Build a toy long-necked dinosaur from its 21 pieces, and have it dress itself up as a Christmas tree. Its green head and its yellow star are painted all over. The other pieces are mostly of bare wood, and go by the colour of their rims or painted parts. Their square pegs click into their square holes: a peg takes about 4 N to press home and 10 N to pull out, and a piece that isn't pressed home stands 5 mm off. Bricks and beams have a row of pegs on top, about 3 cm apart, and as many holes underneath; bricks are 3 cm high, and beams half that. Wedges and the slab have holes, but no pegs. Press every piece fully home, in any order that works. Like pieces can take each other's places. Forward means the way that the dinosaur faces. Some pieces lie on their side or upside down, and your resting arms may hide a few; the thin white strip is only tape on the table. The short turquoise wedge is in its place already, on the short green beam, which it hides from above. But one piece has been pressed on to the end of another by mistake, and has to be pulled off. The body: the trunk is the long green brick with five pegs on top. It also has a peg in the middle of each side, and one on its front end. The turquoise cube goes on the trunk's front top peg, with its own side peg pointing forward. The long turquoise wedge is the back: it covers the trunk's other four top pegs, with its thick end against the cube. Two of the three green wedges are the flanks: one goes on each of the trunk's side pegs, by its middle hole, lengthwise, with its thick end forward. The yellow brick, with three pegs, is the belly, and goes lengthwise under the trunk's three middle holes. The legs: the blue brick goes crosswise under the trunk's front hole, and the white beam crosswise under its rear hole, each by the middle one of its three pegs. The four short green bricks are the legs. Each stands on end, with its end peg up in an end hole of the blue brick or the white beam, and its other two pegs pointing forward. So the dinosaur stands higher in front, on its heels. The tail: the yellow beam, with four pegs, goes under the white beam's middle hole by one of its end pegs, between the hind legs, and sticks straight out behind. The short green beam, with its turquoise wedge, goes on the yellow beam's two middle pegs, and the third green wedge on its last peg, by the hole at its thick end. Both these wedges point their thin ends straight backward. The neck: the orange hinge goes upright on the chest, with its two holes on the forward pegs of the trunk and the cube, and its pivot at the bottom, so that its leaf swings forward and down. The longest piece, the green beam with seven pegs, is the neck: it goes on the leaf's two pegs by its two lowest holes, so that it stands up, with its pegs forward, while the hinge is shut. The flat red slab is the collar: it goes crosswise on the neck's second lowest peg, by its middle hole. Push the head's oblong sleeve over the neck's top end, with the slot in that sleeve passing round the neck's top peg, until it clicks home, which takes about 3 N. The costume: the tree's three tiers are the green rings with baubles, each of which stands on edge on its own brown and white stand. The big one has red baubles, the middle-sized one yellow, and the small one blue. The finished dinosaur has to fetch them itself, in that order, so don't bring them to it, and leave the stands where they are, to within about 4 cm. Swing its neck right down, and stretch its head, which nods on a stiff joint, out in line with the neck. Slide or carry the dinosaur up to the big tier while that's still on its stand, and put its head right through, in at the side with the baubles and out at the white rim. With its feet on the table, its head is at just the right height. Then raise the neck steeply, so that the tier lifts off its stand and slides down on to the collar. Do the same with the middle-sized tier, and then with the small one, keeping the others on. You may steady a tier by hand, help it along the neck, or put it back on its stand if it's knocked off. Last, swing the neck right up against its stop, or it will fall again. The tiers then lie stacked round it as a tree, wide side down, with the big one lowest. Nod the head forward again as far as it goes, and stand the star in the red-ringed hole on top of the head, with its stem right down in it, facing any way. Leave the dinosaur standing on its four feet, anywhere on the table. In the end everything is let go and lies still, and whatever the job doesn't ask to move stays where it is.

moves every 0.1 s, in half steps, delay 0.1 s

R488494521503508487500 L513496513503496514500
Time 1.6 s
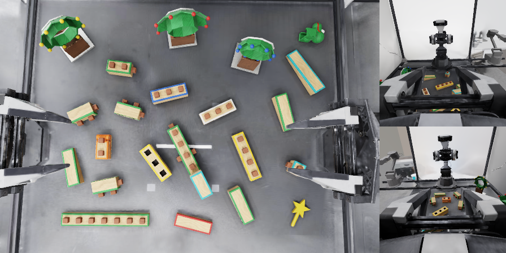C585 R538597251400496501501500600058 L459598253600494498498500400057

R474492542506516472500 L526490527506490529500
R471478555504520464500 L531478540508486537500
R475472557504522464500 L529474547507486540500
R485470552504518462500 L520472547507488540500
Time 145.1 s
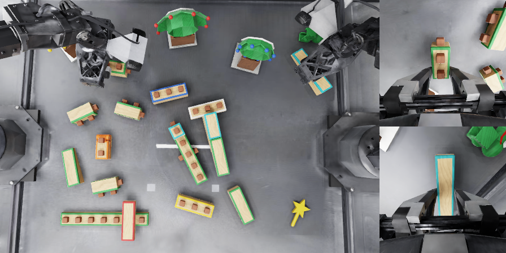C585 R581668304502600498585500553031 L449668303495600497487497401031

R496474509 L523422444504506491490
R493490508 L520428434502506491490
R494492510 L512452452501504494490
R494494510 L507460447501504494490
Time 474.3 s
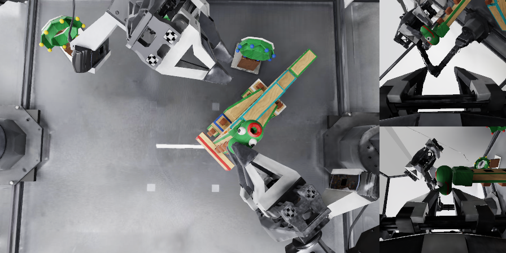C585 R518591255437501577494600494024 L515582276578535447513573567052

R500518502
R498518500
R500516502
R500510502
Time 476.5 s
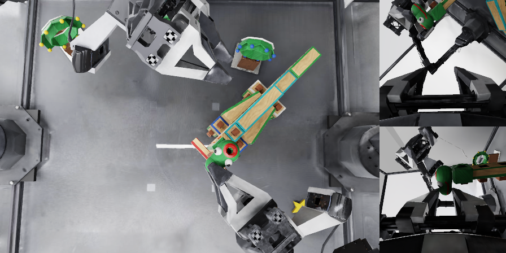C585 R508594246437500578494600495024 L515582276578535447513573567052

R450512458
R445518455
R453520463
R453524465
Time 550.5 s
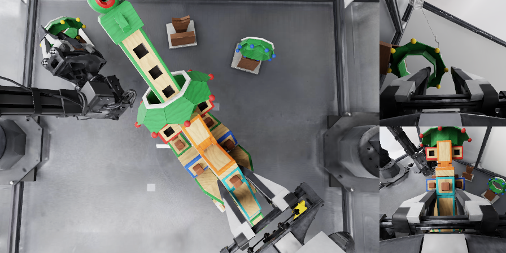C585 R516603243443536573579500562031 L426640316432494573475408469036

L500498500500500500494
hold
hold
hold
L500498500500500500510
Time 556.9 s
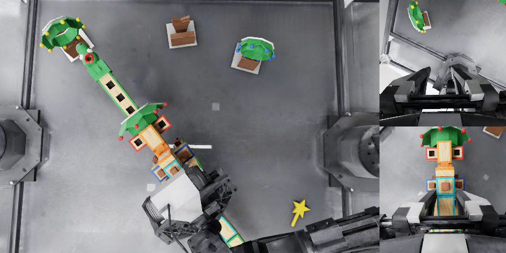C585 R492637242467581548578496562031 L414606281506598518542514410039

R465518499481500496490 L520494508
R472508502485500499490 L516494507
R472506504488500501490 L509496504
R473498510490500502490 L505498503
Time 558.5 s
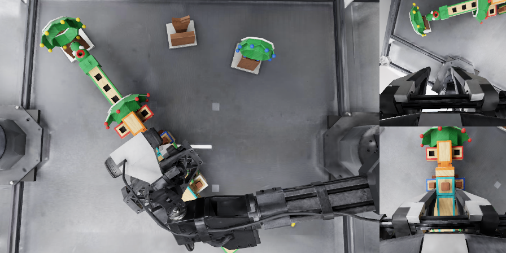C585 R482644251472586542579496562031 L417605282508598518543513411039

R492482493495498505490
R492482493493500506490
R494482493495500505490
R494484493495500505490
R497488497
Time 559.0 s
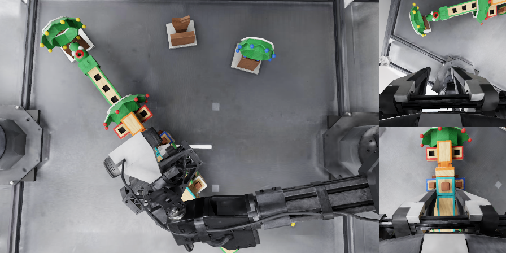C585 R481644251471587541579497562031 L417605282508598518543513411039

R497488497
R500488498
R500490500
R500488500
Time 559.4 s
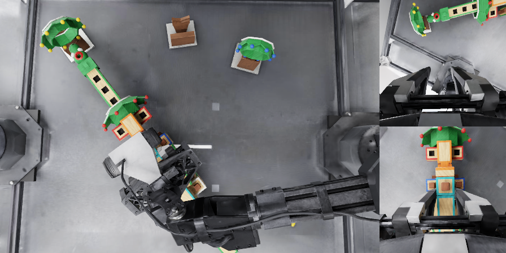C585 R481644250470587540579498562031 L417605282508598518543513411039

R500488502
R495486503
R489484506501500504490
R486488509
R485492514
R484498520
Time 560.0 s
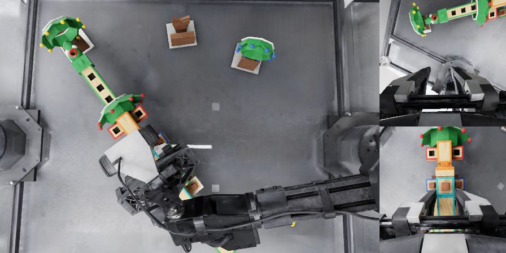C585 R479640251468586539578501562031 L417605282508598518543513411039

R482506522
R489516515
R490524512
R490530510
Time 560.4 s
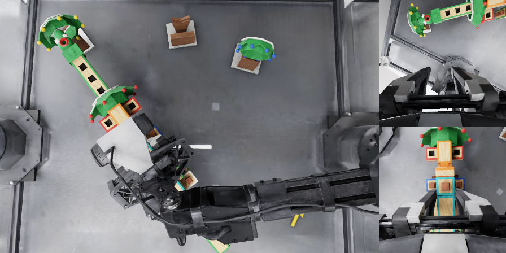C585 R477636255466585539579503562031 L417605282508598518543513411039

R488534511503500493490
R488532511
R488530513
R488528513
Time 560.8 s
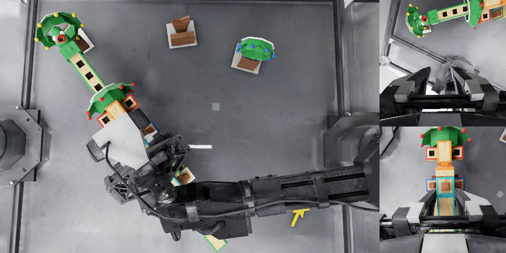C585 R475637256466585540578502562031 L417605282508598518543513411039

R490530510
R495530505
R498530500
R498530498
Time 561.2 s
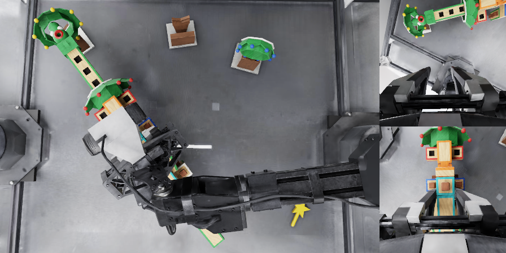C585 R474637258466585540579502562031 L417605282508598518543513411039

R498530498
R497530497
R499522496
R500514500
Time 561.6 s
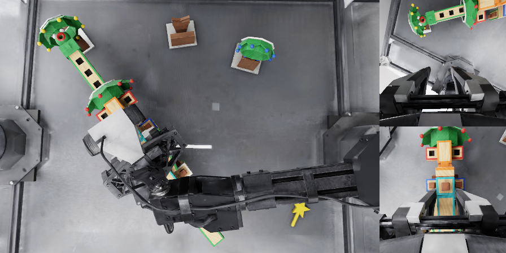C585 R474639258468586540579501562031 L417605282508598518543513411039

R500506500
hold
hold
hold
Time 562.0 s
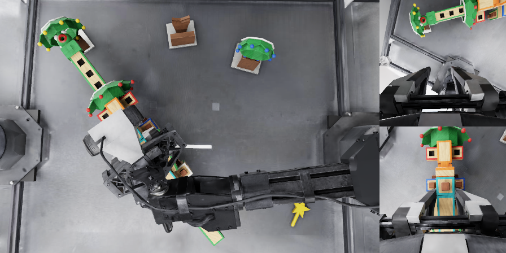C585 R474640258468586540579500562031 L417605282508598518543513411039

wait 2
R500502500
R498508502
R500508502
R498508502
R498508502
R499510506
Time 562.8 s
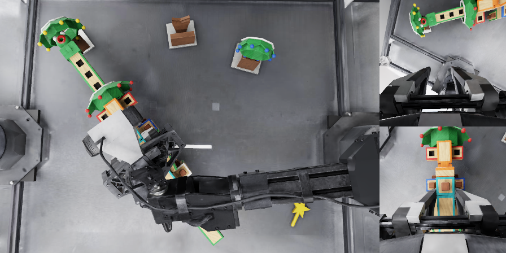C585 R473641258468586540578500562031 L417605282508598518543513411039

R498508511
R497510513
R495508515
R494502518
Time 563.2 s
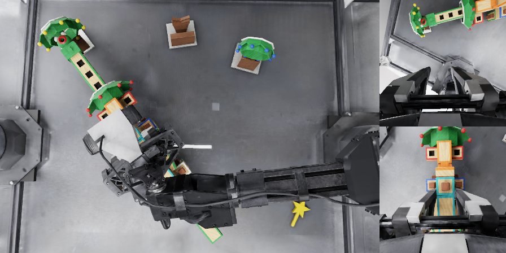C585 R473643259469586540578500562031 L417605282508598518543513411039

R494496511
R495496507
R498498502
hold
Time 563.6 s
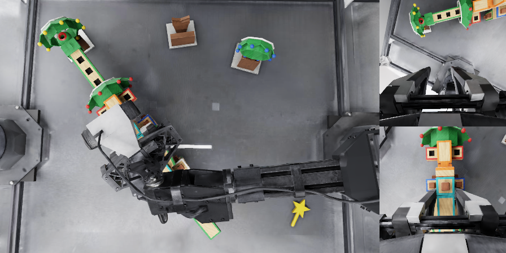C585 R472643261469586540579499562031 L417605282508598518543513411039

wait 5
R495496505502500500490
R493498508
R492500510
R494504511
R495502513
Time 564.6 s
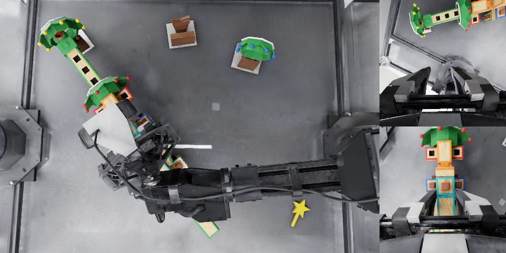C585 R471643261468586541578500562031 L417605282508598518543513411039

R493502516
R492502512
R491502514
R490502512
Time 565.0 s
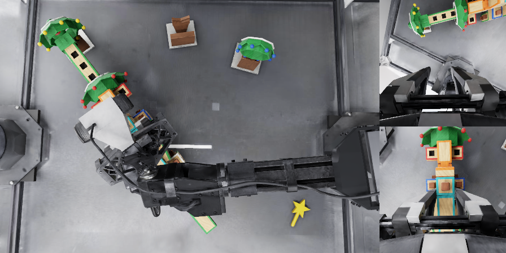C585 R469643264468586541578499562031 L417605282508598518543513411039

R491502514
R491502514
R491502516
R493504514
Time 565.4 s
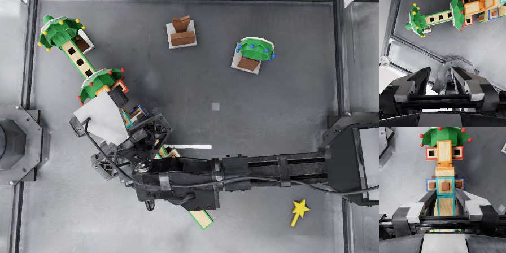C585 R467643266468586541578499562031 L417605282508598518543513411039

R491500514
R491502514
R490502512
R489500515
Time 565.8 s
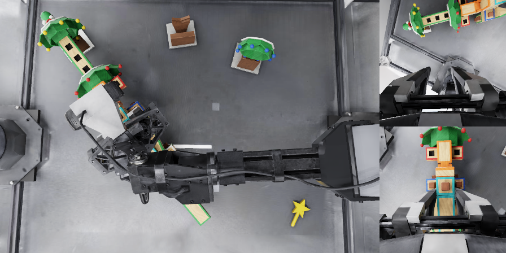C585 R466643268468586541578499562031 L417605282508598518543513411039

R489500515
R489502517
R490498519
R489500517
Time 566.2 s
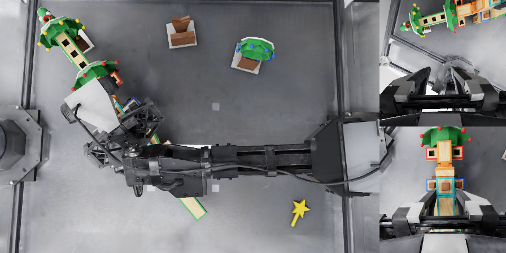C585 R463643271468586541578499562031 L417605282508598518543513411039

R487500517
R489500515
R489498515
R492498512
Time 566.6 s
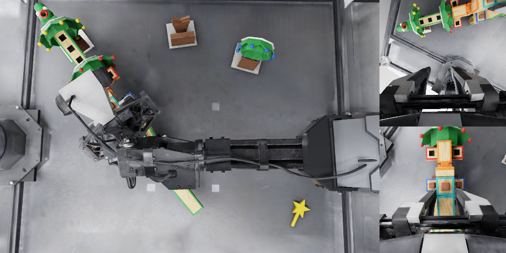C585 R461643274469586541578499562031 L417605282508598518543513411039

R492498510
R492498512
R492498510
R495498507
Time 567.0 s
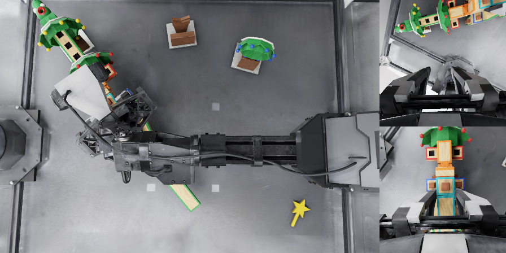C585 R460643276469586541578499562031 L417605282508598518543513411039

R499496504
hold
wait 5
R499494496507500505490
R502488498512500510490
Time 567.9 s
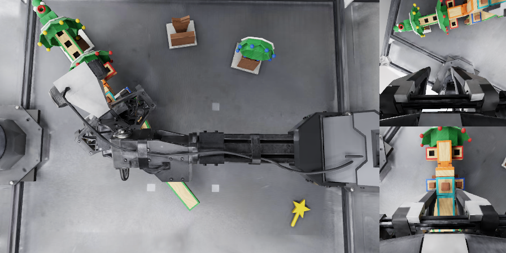C585 R459643277469585542579499562031 L417605282508598518543513411039

R503480497515500513490
R506464490518500515490
R504450489520500518490
R505442493523500522490
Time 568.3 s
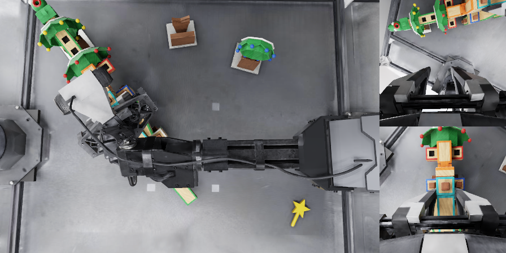C585 R459643277464579550579497561031 L417605282508598518543513411039

R507426494528498525490
R509412494530498526490
R512402491533498528490
R513394485533498528490
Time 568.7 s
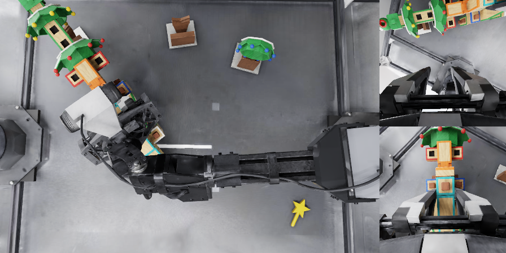C585 R460636276457567560580497560031 L417605282508598518543513411039

R520396477533496528490
R525396472535496527490
R531400465535496527490
R537404461535498527490
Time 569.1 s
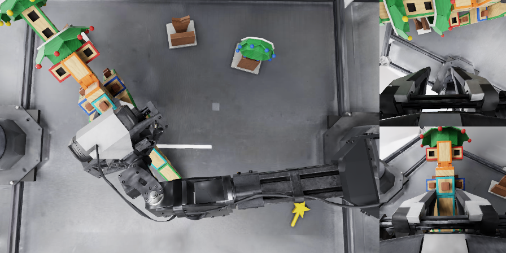C585 R463621272447546571579498561031 L417605282508598518543513411039

R529428471525498519490
R517452486515498511490
R512468499508500507490
R510474508505502505490
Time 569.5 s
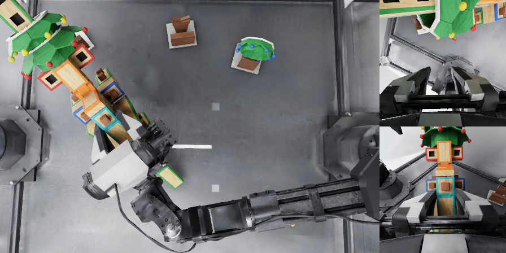C585 R465615267443536573578498562031 L417605282508598518543513411039

R510474508505502505490
R510476508503502505490
R510478508
R505486505
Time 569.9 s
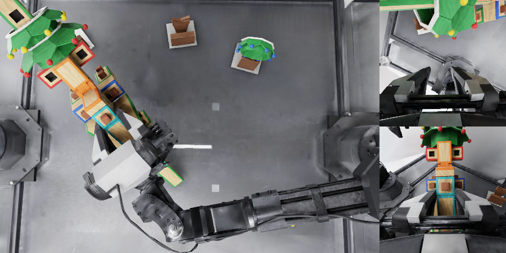C585 R466613267442534574579498562031 L417605282508598518543513411039

R502492502
hold
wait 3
R520516479493510497490
R538524459485520495490
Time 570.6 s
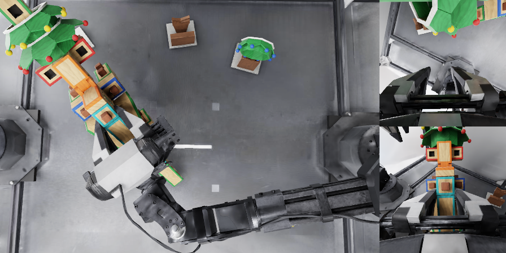C585 R466612268443534575580499561031 L417605282508598518543513411039

R531522456485516497490
R530522440483514498490
R535526433481518498490
R526526449485516497490
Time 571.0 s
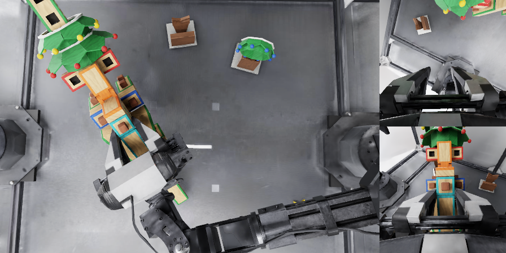C585 R474614263453541578586502550031 L417605282508598518543513411039

R527532447483518496490
R532544442480522494490
R525544456486518493490
R525550445486516491490
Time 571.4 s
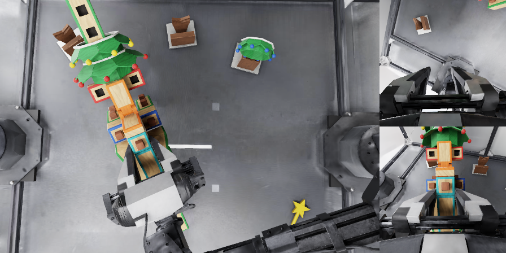C585 R482616255465550579593507537031 L417605282508598518543513411039

R531554438482520492490
R525548447486516491490
R525548445486514491490 L528514506496508493500
R527550445484516491490 L554528513492516483500
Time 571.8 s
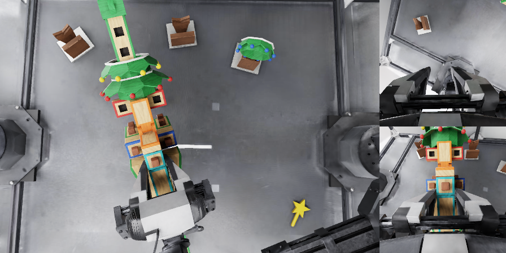C585 R487619248473557578596509527031 L418605282509598518543513410039

R528552449486516491490 L558534514492516483500
R530552442486516491490 L561540515492516481500
R534552439484518491490 L567540514491520479500
R529552445485518489490 L558538514492516481500
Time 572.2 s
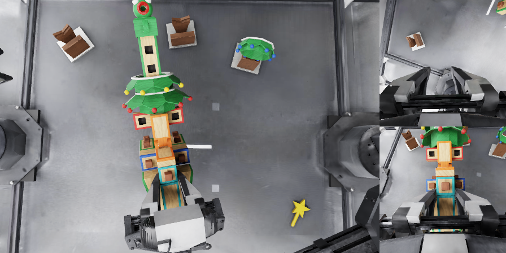C585 R494623241484565574599510513031 L430611285524596512531504405039

R533552444485518489490 L561536515489516480500
R536554441483518489490 L567540514489518478500
R531552446485516489490 L560536513490516482500
R533552444483516489490 L562536511491516479500
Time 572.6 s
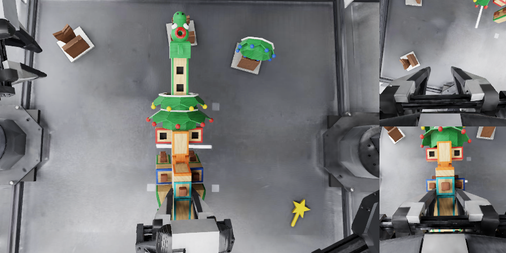C585 R499627234492572569600509502031 L439616288534594505522497402039

R538554439481518490490 L568538510491518477500
R535552445483516489490 L558536512491516479500
R536554441483516489490 L560534513489516480500
R540556440483518489490 L564536513489516478500
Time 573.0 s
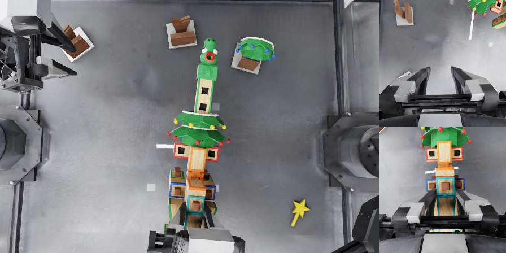C585 R506631226501579561599508488031 L452622291547588494507490401039

R538554447485516487490 L558532512489514480500
R533550456489510486490 L560532513489516478500
R527546465491508486490 L566534512489518476500
R523544474493506487490 L560526511491514477500
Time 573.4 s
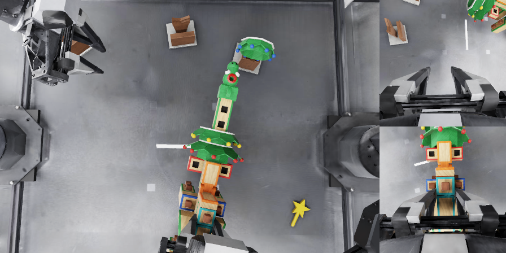C585 R510634221506583555598506479031 L462628293554582484495484401039

R522542479495506487490 L562522513491514477500
R523538483495506489490 L571520515490516473500
R521536483495504489490 L563516517492514475500
R521534491497502488490 L563516519492514475500
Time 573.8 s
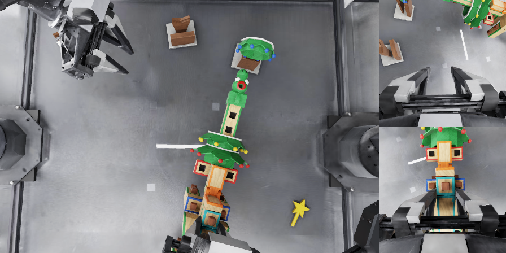C585 R513637219510585552597504475031 L473635295561574473482480404039

R518528498496500491490 L570514520492516473500
R516524500496502491490 L563512517492514475500
R515518505496502493490 L563512517491514475500
R514514509497502495490 L567512516490516473500
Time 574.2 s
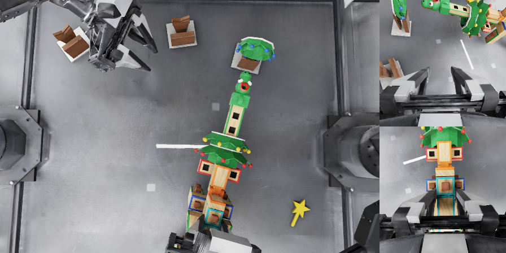C585 R515639220512585552597502475031 L485642298567563462468478408039

R513514512497502495490 L563508515491516475500
R512512508497500495490 L555504510493514479500
R512514508497500495490 L547498510496512480500
R511514504497500495490 L542494507496510480500
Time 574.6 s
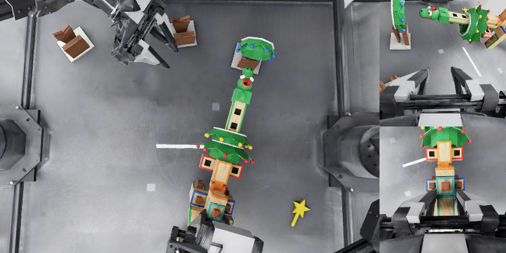C585 R516640222512585552597502474031 L495647301570554453458478412039

R511512504497500495490 L535490503496510482500
R511514502498500492490 L529486502499508486500
R508512500499500494490 L524484499499506488500
R508512500499502494490 L522482497499506488500
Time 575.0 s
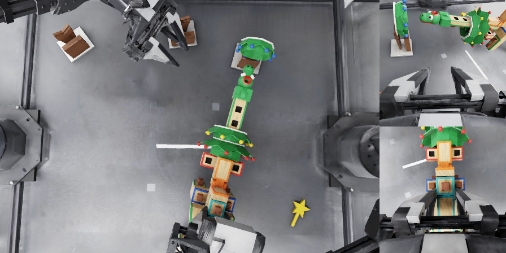C585 R516640223512585552597502474031 L499650303571549449453478414039

R510512498497500495490 L517478494500506490500
R511512502496500493490 L513476493500504492500
R510514506497500495490 L508472492500502492500
R511516512496502493490 L508472490503502493500
